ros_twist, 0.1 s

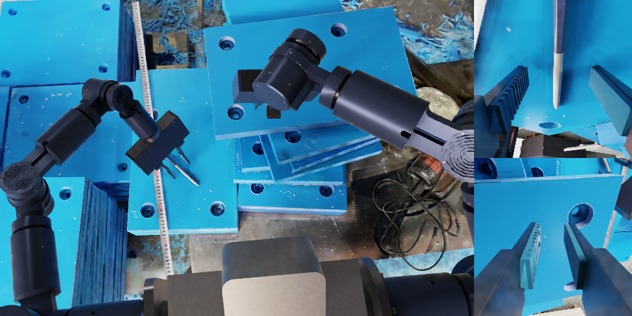R 439 -46 408, 16 15 -98, -1 99 15, 20. L 401 184 113, -30 -30 -91, 69 -72 0, 50. Camera 45 33 1269, 30 -1 -95, -8 -100 -1

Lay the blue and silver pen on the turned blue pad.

right_twist: {linear: {x: 0.000, y: 0.000, z: 0.000}, angular: {x: 0.00, y: 0.00, z: 0.00}}
right_gripper: {position: 0.020}
left_twist: {linear: {x: 0.004, y: 0.000, z: -0.006}, angular: {x: 0.00, y: 0.00, z: 0.00}}
left_gripper: {position: 0.050}
